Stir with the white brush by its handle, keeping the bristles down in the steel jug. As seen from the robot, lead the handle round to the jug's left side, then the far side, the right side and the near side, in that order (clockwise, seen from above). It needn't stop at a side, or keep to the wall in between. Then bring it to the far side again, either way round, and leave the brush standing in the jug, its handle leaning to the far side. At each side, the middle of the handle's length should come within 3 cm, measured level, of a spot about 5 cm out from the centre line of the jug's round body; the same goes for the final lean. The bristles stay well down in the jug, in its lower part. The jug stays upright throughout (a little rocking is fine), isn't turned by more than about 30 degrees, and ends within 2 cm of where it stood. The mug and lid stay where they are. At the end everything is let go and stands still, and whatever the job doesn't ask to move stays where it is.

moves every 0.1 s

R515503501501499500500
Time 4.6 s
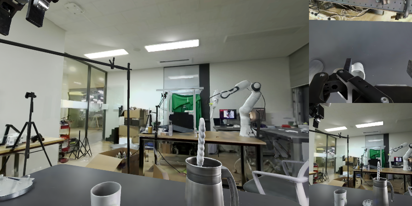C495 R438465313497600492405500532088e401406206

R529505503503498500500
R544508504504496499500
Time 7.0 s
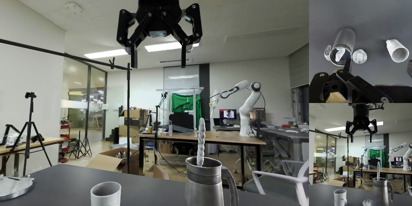C495 R503481318500599513401498515088e418398225

R539510512504496499500
R543511513505496499500
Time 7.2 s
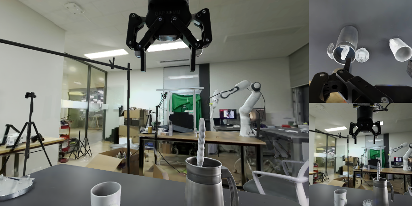C495 R507483319500599515401498513088e420398228

R536509511504497499500
R532509511504497499500
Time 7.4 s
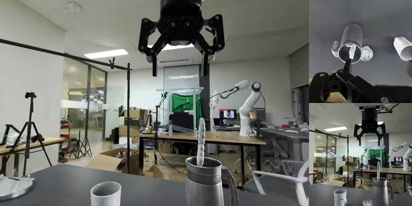C495 R513485320500599516401498512088e423398232

R528507511504497499500
R525506511504497499500
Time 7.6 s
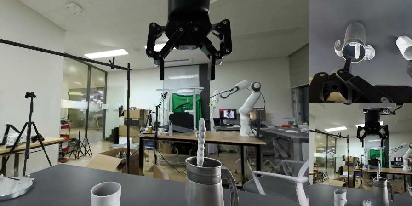C495 R516486321500598518401498511088e424398235

R523505510503497499500
R520504509503497499500
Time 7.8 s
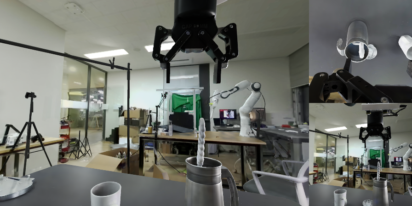C495 R519488321500598518401498510088e426398237

R517502509503498499500
R515501508503498499500
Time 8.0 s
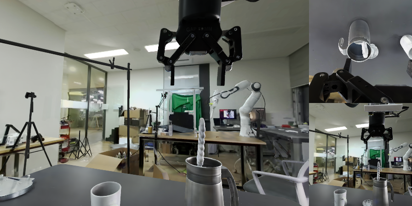C495 R521489322500598519401498510088e427398238

R514501507503498499500
R513501507503498499500
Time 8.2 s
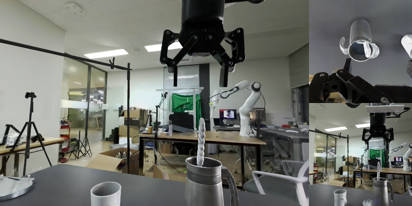C495 R522489322500598519400498509088e427398240

R513501507503498499500
R511500507503498500500
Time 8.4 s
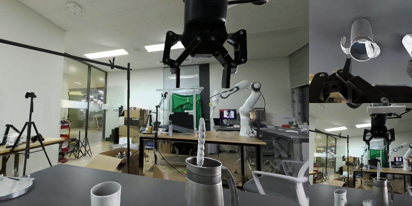C495 R523490323500598520400498509088e428398241

R508499506
R507498505
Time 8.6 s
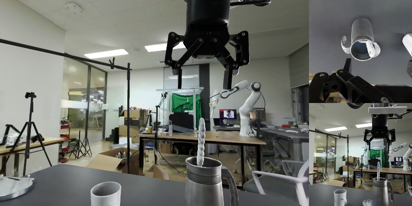C495 R524490323500598520400498509088e429398241

R505497505
R504497505
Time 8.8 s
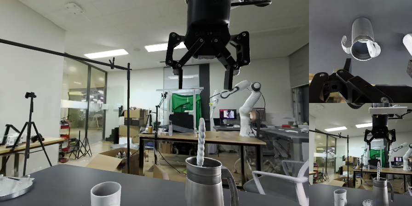C495 R524490323500598521400498508088e429398242

R503497504
R503497504
R503497504
R503497504
R503497504
R503497504
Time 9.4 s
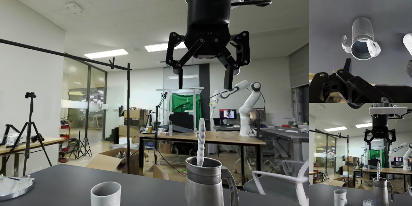C495 R525490323499598521400498508088e429398242

R503498504
R502499503
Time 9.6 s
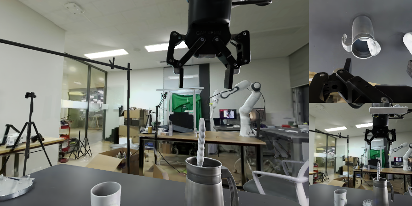C495 R525489324499598522400498508088e429398242

R501500502
hold
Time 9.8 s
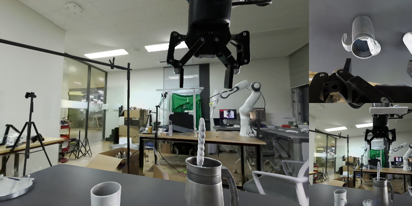C495 R525489324499598522400498507088e429398242

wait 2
R502514505
R502529509500500499500
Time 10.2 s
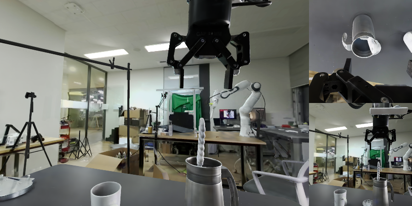C495 R525490325500597523400498507088e429399243

R501533509
R499543509499500499465
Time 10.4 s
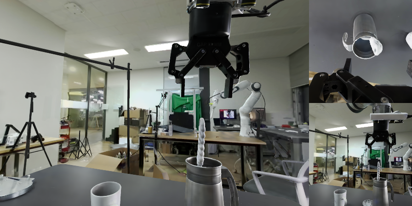C495 R526495327500597522400499508087e431399246

R498544508499500500465
R497541506500500500468
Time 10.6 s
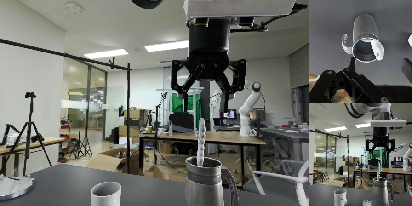C495 R526501328500598522400499508071e432400249

R497530503500500500478
R497524502500500500487
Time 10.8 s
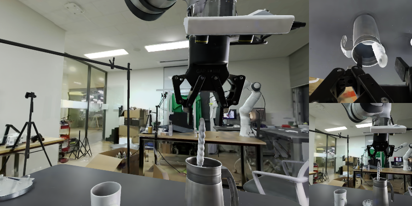C495 R527506329500598521400499508054e433400252

R496520502
R495519503
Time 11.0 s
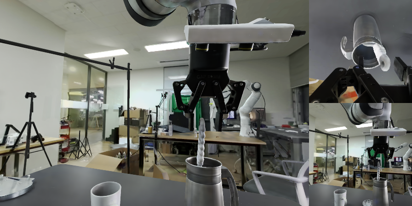C495 R527509329501598521400499508052e434401254

R495518502
R495516502
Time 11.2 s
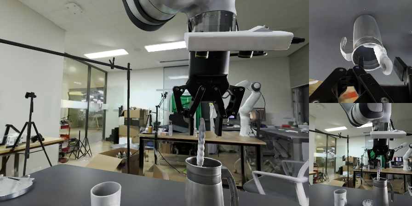C495 R527511330501598521400499508052e435401255

R494514502
R494513502
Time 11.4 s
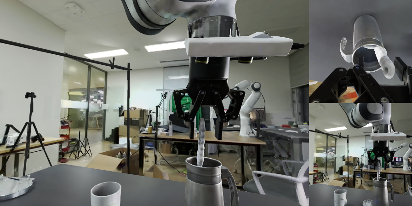C495 R527513330501598521400499508052e435402256

R494513502
R494513501
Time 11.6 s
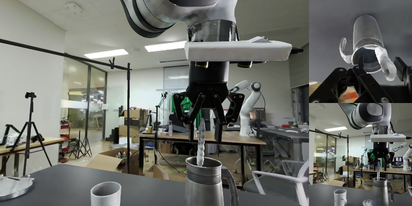C495 R527514331501598521400499508052e435402257

R494510500
R494507500
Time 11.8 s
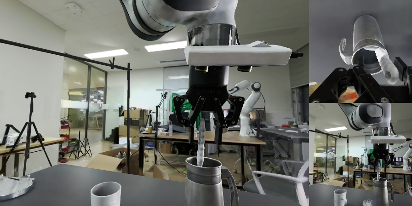C495 R527516331501598521400499508052e436402258

R493505499
R493503499
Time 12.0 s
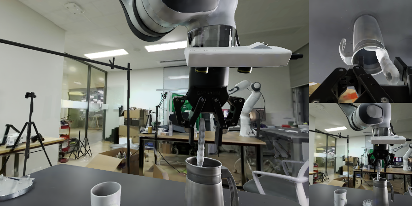C495 R527516331501598521400499508052e436402258

R493502499
R493502499
R493502499
R493502499
R494502499
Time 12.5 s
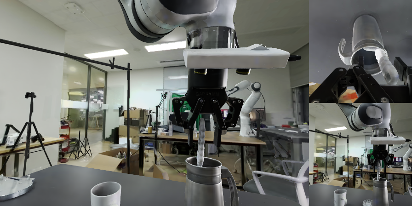C495 R527517331501598521400499508052e436402258

R495501498
R497499498
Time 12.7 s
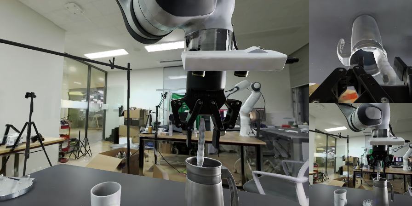C495 R526517331501598521400499507052e436402258

R498497498
R498497498
R498497498
R498497498
R498497498
R498497498
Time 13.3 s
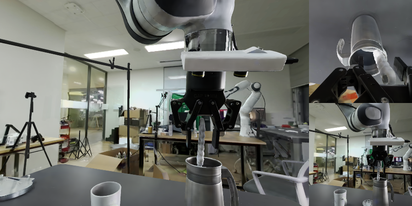C495 R526517331501598521400499507052e436402258

R499497498
R499497498
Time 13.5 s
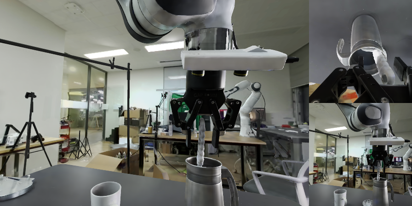C495 R526517331500598522400499508052e436402258

R499498498
hold
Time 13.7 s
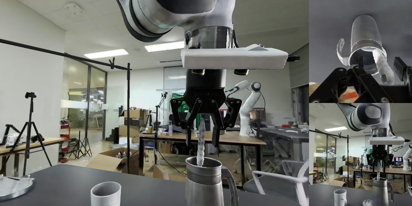C495 R526516331500598522400499508052e435402257

hold
hold
hold
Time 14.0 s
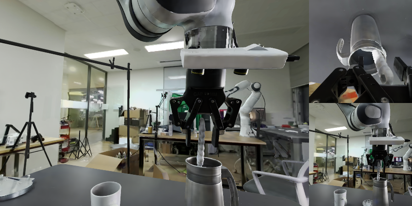C495 R526516331500598522400499508052e435402257

R500500500500500500460
R500500500500500500460
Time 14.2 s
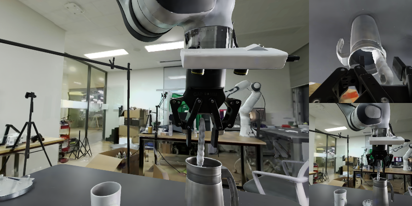C495 R526517331500598522400499508045e435402257

R500500500500500500460
R500500500500500500460
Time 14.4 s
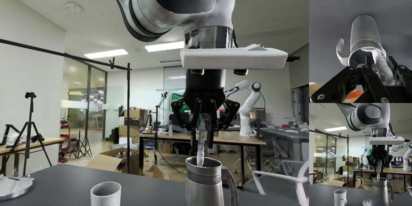C495 R526517331500598522400499508026e435402257

R500500500500500500469
R500500500500500500479
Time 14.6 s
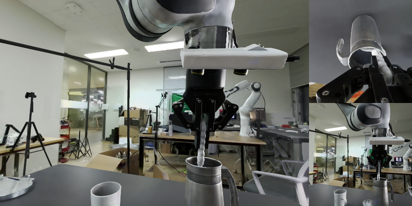C495 R526517331500598522400499508013e435402257

R500500500500500500487
R500500500500500500487
R500500500500500500487
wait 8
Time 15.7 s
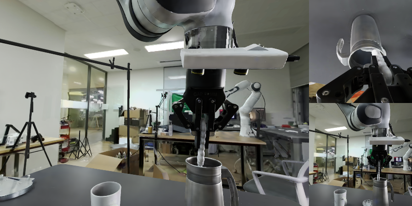C495 R526517331500598522400499508013e435402257

R499495503498500499490
R497490506495500499490
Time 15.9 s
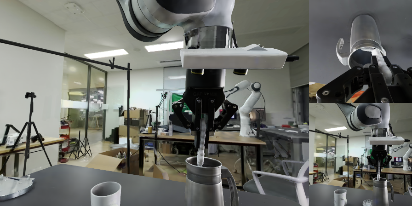C495 R525516331501598522400499507013e435402257

R494485510493500498490
R491481513490501497490
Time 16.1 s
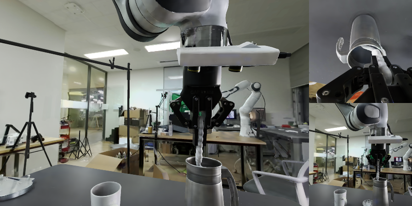C495 R524515332502598519400501507013e435402257

R488482519488502496490
R486484524487502495490
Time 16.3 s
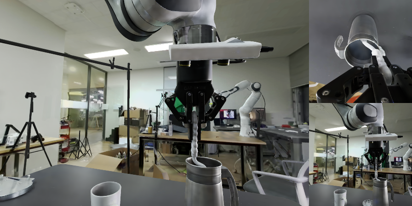C495 R522512335504599515400503506013e434401257

R490490530486502496490
R495494534485503496490
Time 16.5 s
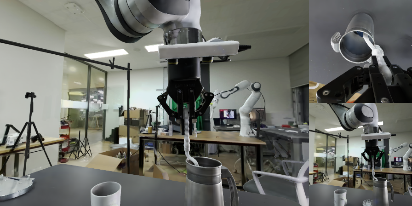C495 R519510340506599510400506506013e433402258

R511498534486503499490
R525502533487503502490
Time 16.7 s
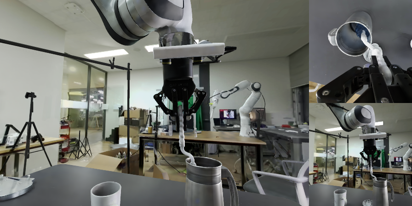C495 R518509345506600506400506506013e433403262

R539504526490503503490
R546505522493503504490
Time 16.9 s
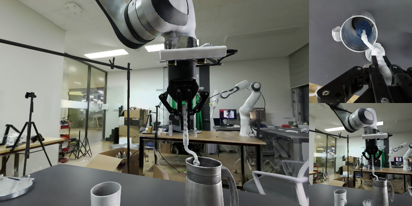C495 R522509348505600502400505507013e436406268

R549505512495502504490
R549504503496501505490
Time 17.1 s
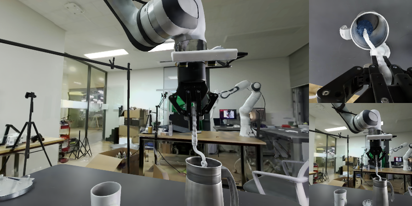C495 R529510349503600501400503508013e439409272

R544503492496500505490
R538502485497500505490
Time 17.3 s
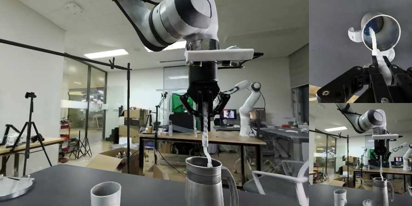C495 R535510347501600501400501508013e443411275

R527502477497500504490
R517501472498500504490
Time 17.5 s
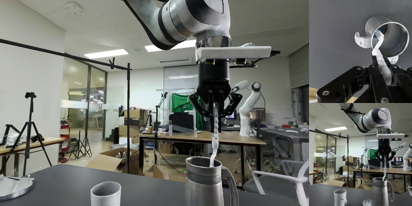C495 R539510343500600500400500508013e445412275

R503501469499499503490
R492500466
